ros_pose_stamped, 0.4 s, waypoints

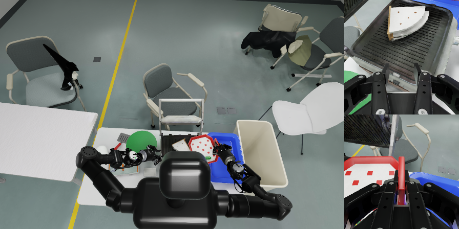R 411 -261 284, 84 30 -46, 33 -94 -1, 11. L 337 103 217, 40 -60 -70, -85 -52 -5, 45. Camera -135 25 1423, 55 2 -84, 7 -100 2
right_pose: {position: {x: 0.4107, y: -0.2607, z: 0.2835}, orientation: {x: -0.843, y: -0.140, z: -0.512, w: 0.090}}
right_gripper: {position: 0.0111}
left_pose: {position: {x: 0.3371, y: 0.1029, z: 0.2165}, orientation: {x: 0.797, y: -0.461, z: 0.350, w: 0.171}}
left_gripper: {position: 0.0445}

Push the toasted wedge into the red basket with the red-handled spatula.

right_pose: {position: {x: 0.3976, y: -0.3142, z: 0.2793}, orientation: {x: -0.851, y: -0.099, z: -0.513, w: 0.061}}
right_gripper: {position: 0.0000}
left_pose: {position: {x: 0.3382, y: 0.1532, z: 0.2006}, orientation: {x: 0.800, y: -0.458, z: 0.349, w: 0.169}}
left_gripper: {position: 0.0452}
